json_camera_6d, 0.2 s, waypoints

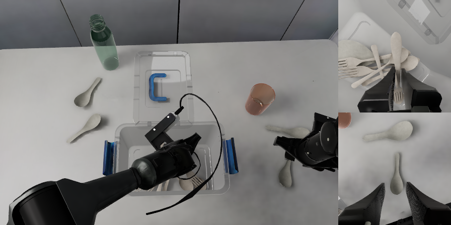R 339 121 754, 4 34 94, 92 36 -17, 41. L 16 126 786, 1 16 99, 70 -70 11, 9. Camera 834, 0 -40 -92
{"right": {"position": [0.339, 0.121, 0.754], "rotation": [0.395, -0.869, 0.298, 0.918, 0.360, -0.168], "gripper": 0.041}, "left": {"position": [0.016, 0.126, 0.786], "rotation": [-0.712, -0.692, 0.117, 0.702, -0.704, 0.109], "gripper": 0.009}}

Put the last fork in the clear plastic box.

{"right": {"position": [0.347, 0.119, 0.760], "rotation": [0.396, -0.873, 0.284, 0.918, 0.363, -0.162], "gripper": 0.042}, "left": {"position": [0.014, 0.128, 0.789], "rotation": [-0.709, -0.696, 0.118, 0.705, -0.699, 0.118], "gripper": 0.000}}
